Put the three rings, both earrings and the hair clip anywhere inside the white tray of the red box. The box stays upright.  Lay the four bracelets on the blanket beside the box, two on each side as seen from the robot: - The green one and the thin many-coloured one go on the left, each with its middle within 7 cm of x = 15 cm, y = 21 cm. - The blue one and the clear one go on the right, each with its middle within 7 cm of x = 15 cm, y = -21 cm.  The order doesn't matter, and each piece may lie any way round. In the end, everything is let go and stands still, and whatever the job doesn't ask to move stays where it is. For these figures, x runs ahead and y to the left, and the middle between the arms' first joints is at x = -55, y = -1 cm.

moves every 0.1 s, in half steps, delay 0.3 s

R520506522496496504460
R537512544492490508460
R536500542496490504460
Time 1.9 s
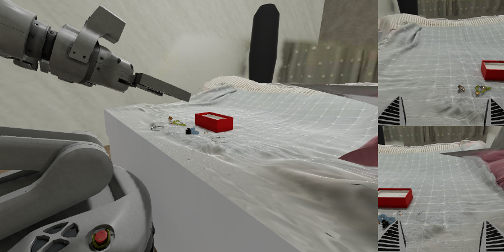C514 R490510359578538550552503415119e347462290 L418514471575538555557506418119e283457381

R531498550498490502473
R531512560494490506483
R535510568492488506500
R525498546496492502500
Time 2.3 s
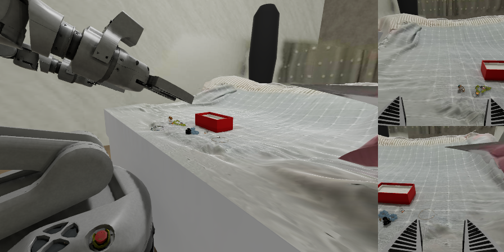C514 R496513367573545552557502418051e357477291 L418514471575538555557506418119e283457381

R521500546498492502500
R519516560494490508500
R523518570492488508500
R519504544496492502500
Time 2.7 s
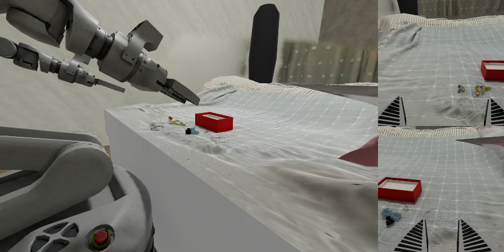C514 R501516377567550554562501422047e374493296 L418514471575538555557506418119e283457381

R517504544496492502500
R513518560494490508500
R517516572492488508500
R515504544496494502500
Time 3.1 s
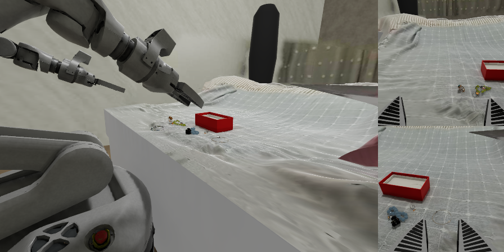C514 R505519388561556556567500426047e390502303 L418514471575538555557506418119e283457381

R512508530492498506500
R502510524486500514500e674494462
R512512526474504522500e728480485
R532528504466508530500e908276317
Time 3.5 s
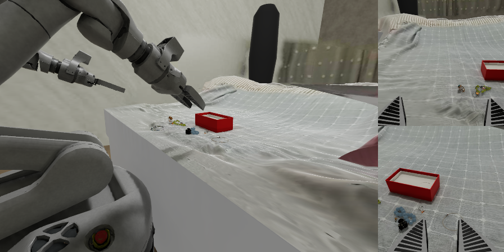C514 R505522399555559559572502430047e406506307 L418514471575538555557506418119e283457381

R514510522464506526500e932208327
R528534498452512537500e947142381
R577572415438536535500e887120415
R652596336434560529500e799138431
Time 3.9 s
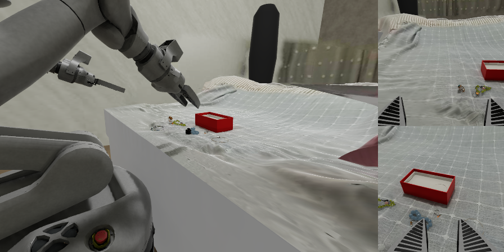C514 R497517419545558568581505442047e430501301 L418514471575538555557506418119e283457381

R702596294436574521500e713180432
R724578289446578515500e643234438
R714548312458574510500e589292445
R684514352472562504500e549350457
